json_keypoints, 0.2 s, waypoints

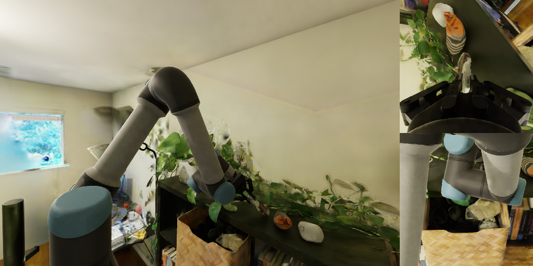R 622 -118 76, 54 -45 -71, -54 46 -71, 13. Camera -78 -440 413, 73 69 -5, 69 -72 3
{"arm": {"points": [556.6, -63.6, 160.8, 630.7, -125.5, 87.7, 612.5, -110.3, 64.1]}}

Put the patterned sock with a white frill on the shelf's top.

{"arm": {"points": [556.0, -62.8, 149.5, 626.4, -121.8, 71.6, 615.5, -112.6, 57.4]}}
